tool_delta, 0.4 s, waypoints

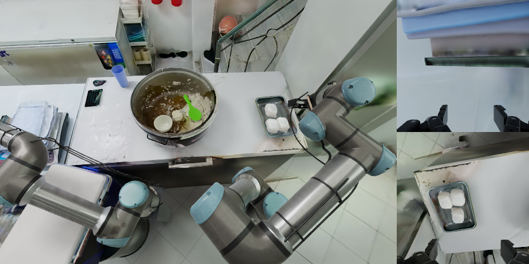R 441 659 477, 5 88 47, -100 0 9, 87. L -1153 896 468, -18 90 39, 5 41 -91, 67. Camera 1090, 2 88 47, 100 -2 0

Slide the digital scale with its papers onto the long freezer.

R500500500500500500501 L522526556499507497499
